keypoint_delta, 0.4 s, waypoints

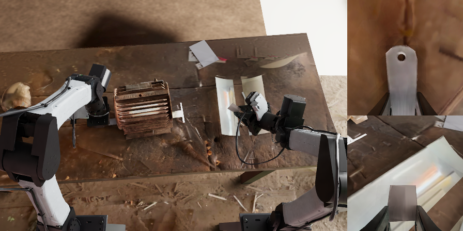R 237 821 366, -67 50 55, 63 -3 78, 26. L -243 853 339, -7 100 -2, -13 1 99, 24. Camera 872, 1 92 39, 100 -1 0

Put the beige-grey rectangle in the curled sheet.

R505517488511511506509513496 L512501506496498480490499528
